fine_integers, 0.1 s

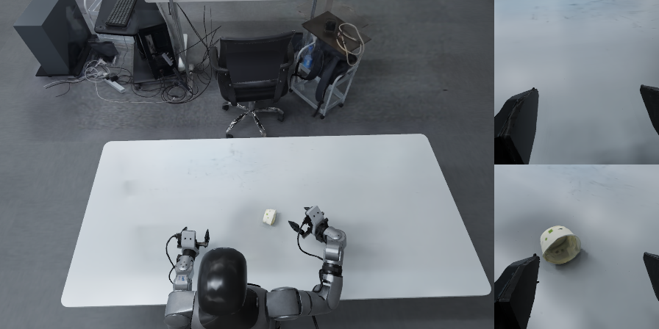R 322 -239 139, 67 60 -43, 65 -76 -6, 80. L 293 151 79, 93 -12 -34, -12 -99 2, 80. Camera -105 -48 1196, 53 0 -85, -1 -100 -1
32230,-23912,13899,-22248,-7741,-13668,7980,29289,15079,7914,24966,-1231,17562,7980

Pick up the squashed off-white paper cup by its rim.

32565,-22558,11756,-21940,-9103,-12405,7980,29289,15079,7914,24966,-1231,17562,7980
